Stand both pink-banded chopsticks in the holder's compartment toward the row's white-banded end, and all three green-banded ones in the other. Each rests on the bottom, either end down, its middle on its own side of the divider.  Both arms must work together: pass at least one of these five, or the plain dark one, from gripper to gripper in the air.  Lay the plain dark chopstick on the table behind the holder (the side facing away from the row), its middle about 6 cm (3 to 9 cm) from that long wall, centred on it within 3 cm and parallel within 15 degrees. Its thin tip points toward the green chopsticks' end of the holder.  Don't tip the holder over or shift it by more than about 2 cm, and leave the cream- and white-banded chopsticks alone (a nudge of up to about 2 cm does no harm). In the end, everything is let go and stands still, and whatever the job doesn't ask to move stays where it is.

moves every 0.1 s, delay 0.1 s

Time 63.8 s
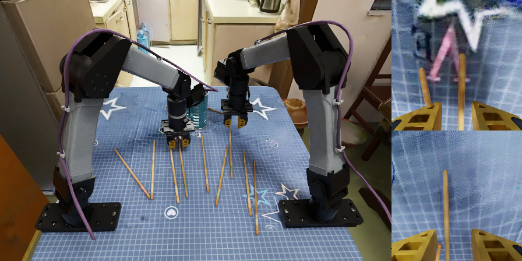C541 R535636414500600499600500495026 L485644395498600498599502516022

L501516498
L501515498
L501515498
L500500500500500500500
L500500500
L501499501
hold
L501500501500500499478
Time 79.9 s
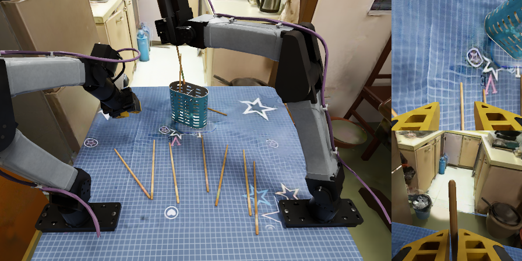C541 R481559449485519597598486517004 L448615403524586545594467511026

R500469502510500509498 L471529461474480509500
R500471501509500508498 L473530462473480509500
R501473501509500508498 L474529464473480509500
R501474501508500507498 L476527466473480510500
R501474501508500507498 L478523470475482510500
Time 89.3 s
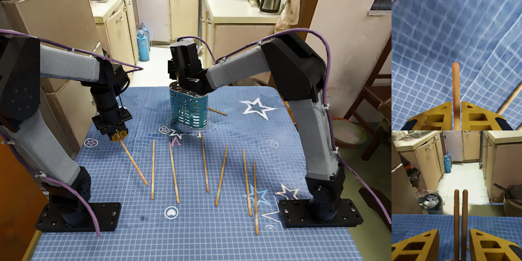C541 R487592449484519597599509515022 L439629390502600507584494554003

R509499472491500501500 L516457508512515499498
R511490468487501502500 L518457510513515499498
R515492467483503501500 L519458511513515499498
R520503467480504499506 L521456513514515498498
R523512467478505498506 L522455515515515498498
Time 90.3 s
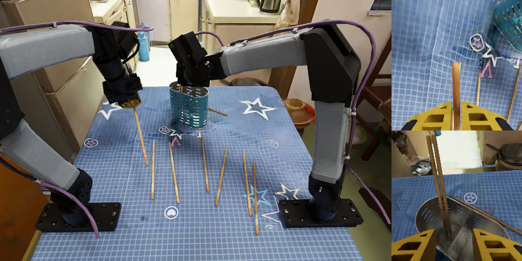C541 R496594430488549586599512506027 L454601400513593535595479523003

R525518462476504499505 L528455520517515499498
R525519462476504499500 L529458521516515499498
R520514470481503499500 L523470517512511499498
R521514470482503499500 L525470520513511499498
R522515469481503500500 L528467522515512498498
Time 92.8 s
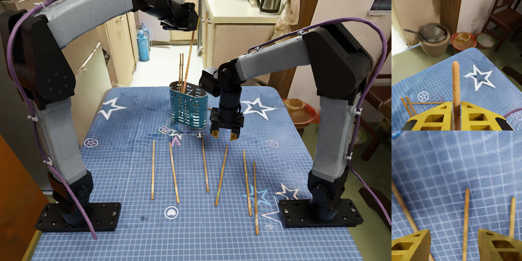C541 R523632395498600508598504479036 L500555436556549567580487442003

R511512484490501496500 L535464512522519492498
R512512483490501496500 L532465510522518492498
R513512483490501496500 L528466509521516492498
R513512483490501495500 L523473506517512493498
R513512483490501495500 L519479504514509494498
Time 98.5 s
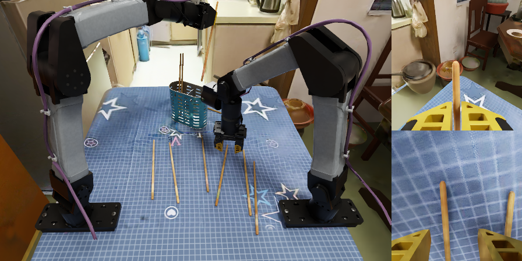C541 R528642389504600496597496478037 L514551443574527562565498424003

R490508505504501503500
R490508506504501503500
R490509505503501503500
R490509505503501503500
R490510505503501503500
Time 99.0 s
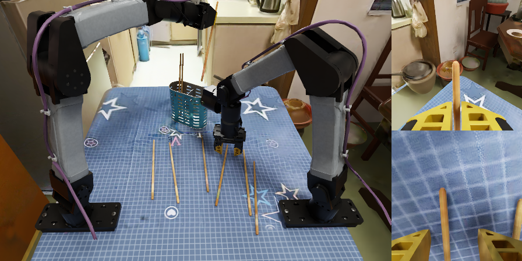C541 R528645389504600496597496478037 L514551443574527562565498424003

R500500500500500500500
hold
R500499500
hold
R499497500
R500496500
R500495500
R500494500
R499494500
R499494500
R499494500500500500464
R499495500500500500464
R499495501501500500484 L498515499
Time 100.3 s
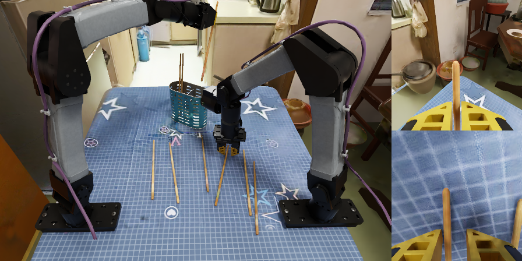C541 R528645389504600496597495478010 L514551443574527562565498424003

R497496502 L495530497501500500498
R497496502 L495528496
R497496502 L492516494504500498498
R498497502 L490496494509500494498
R498497502 L489497493510500493498
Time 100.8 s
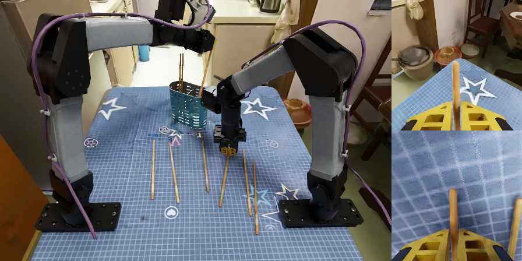C541 R528645388504600495597495478003 L514571442572535560565496424003

R498495502 L488502493509500493498
R497492502 L489503494510500493498
R497491502 L490502494510500493498
R497479503 L489502496510500493498
R496467505 L488502497510500493498
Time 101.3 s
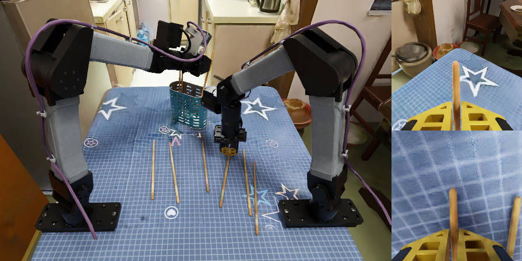C541 R529645388505600495597494478003 L512588439573534559564496423003

R494464506502500502498 L489495499510499493498
R492455509507499503498 L491493501509499494498
R492448510511498503498 L493491502509499494498
R492443511514497502498 L493495503507499495498
R490439515518496501498 L493498503505499496498
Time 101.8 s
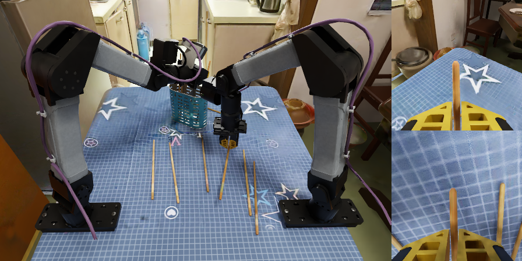C541 R527636389505600496597494478003 L510594437574528561564498423003

R490440516520496500498 L493498504504499497498
R492442517521496499498 L494499505503499498498
R492442520522497499498 L494500505502499499520
R491441522523497499498 L495501504501500499520
R490439524524497500498 L494501504500499500515
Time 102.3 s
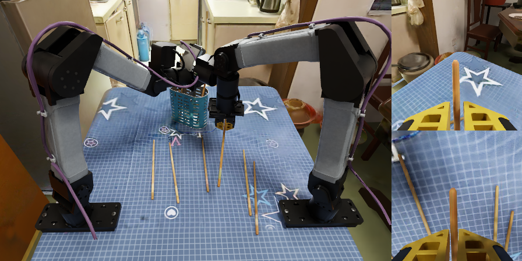C541 R523619394504599514599498485003 L510594436575523562564500423014

R494451518519499500498 L495501504
R494451519519499501498 L494501504
R492448520520498500498 L495500504
R488441524523497501498 L495500504
R489450520520497501498 L494500504
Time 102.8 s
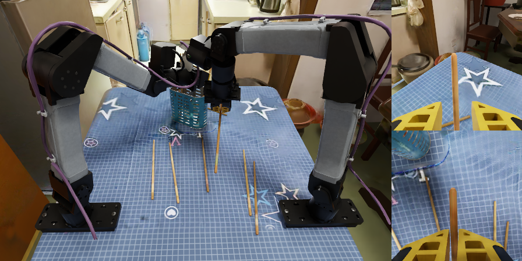C541 R519605400504595531599499488003 L510594436575523562564500423022

R491454521519497500498 L487498499
R491454522519497499498 L480496494498498501500
R486447527522496499498 L474494489498497501500
R487459522519497499498 L478484491
R486463523518497498498 L472476487499496500510
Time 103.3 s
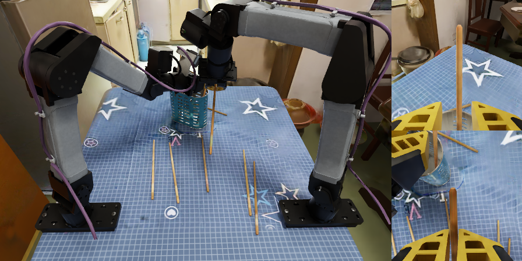C541 R514590406501588548600503492003 L506598434574527562565498424022

R486462525519497497498 L465478484497494502510
R481453530522497499498 L455485480493492504506
R485459524519498500498 L464489485494493504500
R485459524519498500498 L462495487492492505507
R483457526520497499498 L458502487490491506507
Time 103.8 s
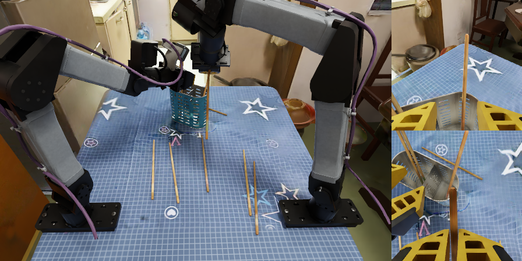C541 R510580413501580560600501497003 L496591428570529565568498427033

R479452530523497499498 L449505484488489508500
R483460524520498500498 L459501487492491506500
R483460525521498501498 L460501487492491506507
R480457528522498502498 L457506486490490507507
R474449533525497503498 L448508485488489508505
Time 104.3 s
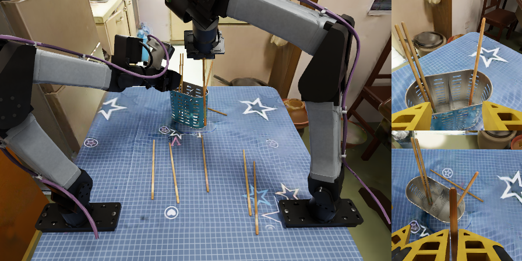C541 R505571419500571570600497502003 L483591424563538567574495433042

R478455527522498504498 L459505487491491507500
R479456526522498504498 L460506485490491507506
R479454527523498504498 L457510484488490508505
R474449531526497505498 L450510483487488509500
R472447533529497506498 L446507481487486510500
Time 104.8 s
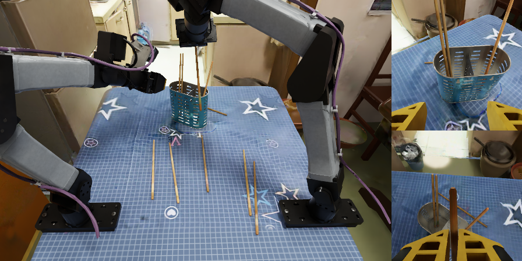C541 R499563427497559581600494508003 L468593421553550569581494442049

R472445535531497506498 L448505478486487510500
R476449531528498507498 L457501479488489509500
R476454532529498506498 L470496485493492506500
R476458533530498505498 L483492490497495504500
R480464527525499505498 L489491494499496503500
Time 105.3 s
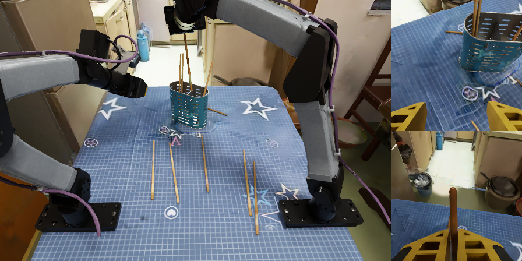C541 R490553436488538592598492516003 L454598415541563566588493452049

R483462527526499507498 L490489496500496502500
R486462525526500509498 L491487497501496502500
R490466521522500509498 L491486498501497502500
R493472515518501509498 L491486498502497502500
R495477511514501510498 L492486498502497502500
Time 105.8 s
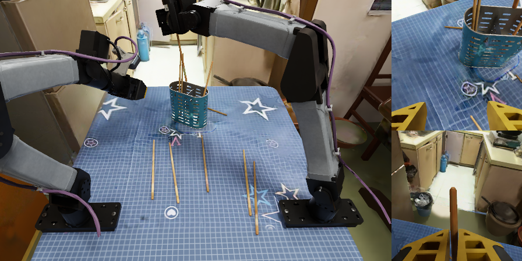C541 R483551444484521597597486519003 L454599414540565565588493452049

R496483508511502509498 L491486499502496501500
R497485507509502509498 L491486499502496501500
R497486507509502509498 L492486499502497501500
R498489507508502509498 L492486499502496501500
R498491507507502508498 L491486499502496501500
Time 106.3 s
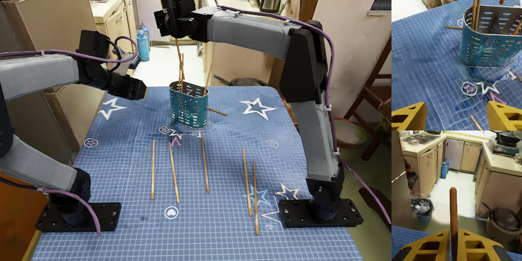C541 R482552446483516597597486519003 L454599414540565565588493452049

R498491507507502508498 L491486499502496501500
R499487506507502508498 L492486499502496501500
R499485505507502508498 L491486499502496501500
R499483505507502508498 L491486499502496501500
R499483504507502509498 L492486499502497501500
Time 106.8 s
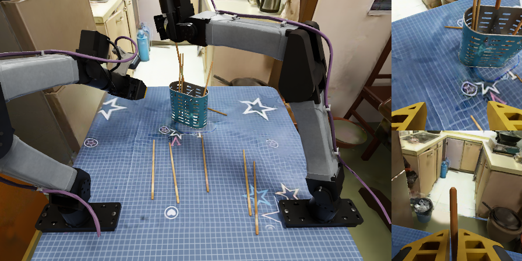C541 R481555447484517597597486519003 L454599414540565565588493452049

R500482504508502509498 L492485499502496501500
R500482504508502509498 L491486499502496501500
R500482504507502508498 L491486499502496501500
R501480504507502508498 L492486499502496501500
R500480504507502508498 L491486499502496501500
R500480504507502508498 L491486499502496501500
R501480504507502508498 L492485499502497501500
R501480503507502508498 L492486499502497501500
R501480503507502508498 L491486499502496501500
R501480504507502508498 L491486499502496501500
R501479503507502508498 L491486499502496502500
R501479503507502508498 L491486499502496501500
R500480504507502508498 L491486499502496501500
R501480504507502508498 L492486499502496501500
R500480503507502508498 L491486499502496501500
R500480503507502508498 L491486499502496501500
R501479503507502508498 L492485499502497501500
R501480503507502508498 L492485499502497501500
R501480504507502508498 L491486499502496501500
R500479503507502508498 L491486499502496501500
R501480503507502508498 L491486499502496502500
R502494505506502510498 L493487497503500503500
R504509506505502512498 L495488495503505505500
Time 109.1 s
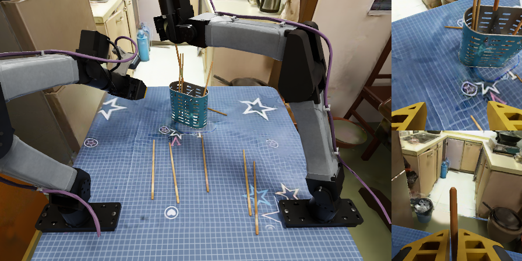C541 R481556447484516597597486519003 L454599414540565565588493452049

R504507505505502512498 L495488495503504505500
R506504505505502516498 L498489493503508506500
R505496504507501521498 L501488492503512507500
R505497504507501521498 L503488491503514507500
R506500504507501522498 L505490489503516507500
